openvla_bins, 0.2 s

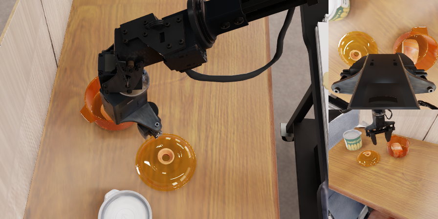R -38 11 550, -3 45 89, -63 -70 33, 37. Camera 566, -1 -45 -89

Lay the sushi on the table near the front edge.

121 119 133 130 127 124 192
